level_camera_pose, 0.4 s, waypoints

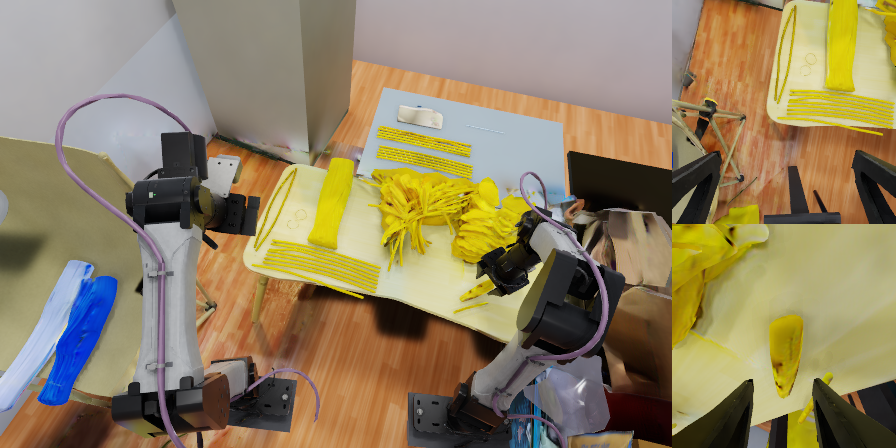R 385 869 348, -18 98 -2, 47 7 -88, 41. L -189 603 378, 7 87 48, 99 0 -14, 90. Camera 919, 2 86 51, 100 -2 0
R596717337482598498547507412041 L453651344507587548599500486090

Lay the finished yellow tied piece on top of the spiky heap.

R595725338481598497546506412041
